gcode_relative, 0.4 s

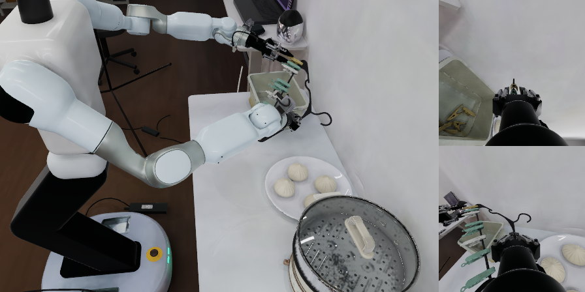R 759 83 188, 64 59 -49, 47 -81 -35, 6. L 771 339 293, 82 -52 -24, 3 -38 92, 39. Camera 357 -862 974, 8 72 -69, 99 -11 0

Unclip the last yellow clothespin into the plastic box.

T1 G91 G1 X0.0 Y0.0 Z0.0 A0.0 B0.0 C0.0 S0.0
T2 G91 G1 X-1.4 Y1.1 Z0.9 A-0.1 B-0.1 C0.2 S0.0
